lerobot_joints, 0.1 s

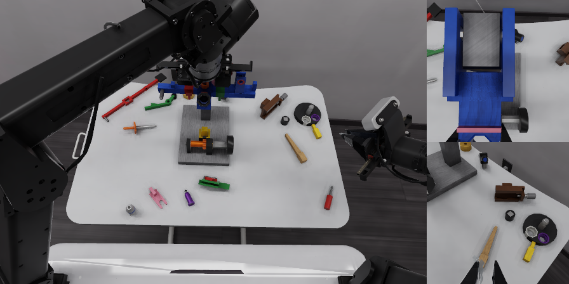R joints -27 73 38 -23 -52 -60, 304 -308 190, 63 56 -54, 70 -70 9, 9. L joints -44 120 122 -69 -21 -39, 395 7 260, 48 -1 -88, -2 -100 0, 28. Camera 0 -1 700, 48 -2 -88, 1 -100 3
{"right_j1.pos": -26.7, "right_j2.pos": 73.0, "right_j3.pos": 37.8, "right_j4.pos": -23.1, "right_j5.pos": -52.0, "right_j6.pos": -60.1, "right_grip.pos": 11, "left_j1.pos": -44.0, "left_j2.pos": 119.7, "left_j3.pos": 122.0, "left_j4.pos": -68.7, "left_j5.pos": -21.4, "left_j6.pos": -39.1, "left_grip.pos": 32}

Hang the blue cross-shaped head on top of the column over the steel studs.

{"right_j1.pos": -26.7, "right_j2.pos": 73.0, "right_j3.pos": 37.8, "right_j4.pos": -23.1, "right_j5.pos": -52.0, "right_j6.pos": -60.1, "right_grip.pos": 11, "left_j1.pos": -43.8, "left_j2.pos": 119.1, "left_j3.pos": 118.2, "left_j4.pos": -65.5, "left_j5.pos": -21.3, "left_j6.pos": -39.0, "left_grip.pos": 0}
